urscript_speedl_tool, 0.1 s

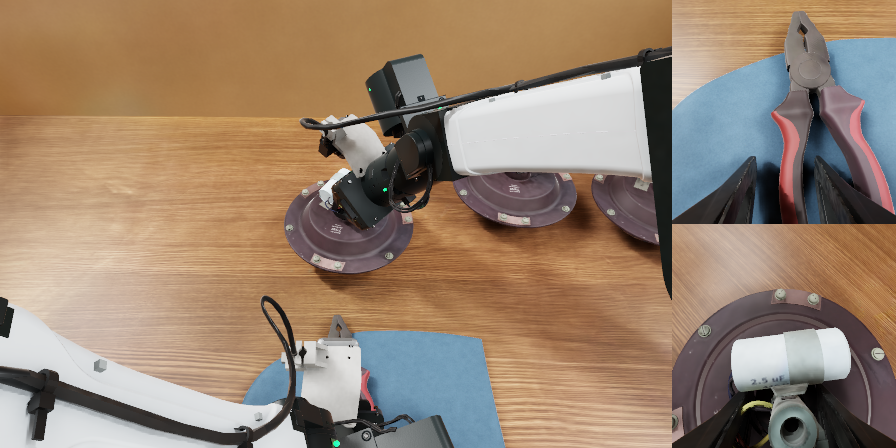R 12 443 441, -44 79 44, 69 -2 73, 39. L -15 511 185, -2 75 66, 100 3 0, 37. Camera 531, -1 74 67, 100 1 0

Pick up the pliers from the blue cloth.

speedl(in_tool([0.000, 0.000, 0.000, 0.00, 0.00, 0.00]), a=5) # right
rq_move(180) # right
speedl(in_tool([-0.003, 0.000, -0.003, 0.00, 0.00, 0.00]), a=5) # left
rq_move(155) # left
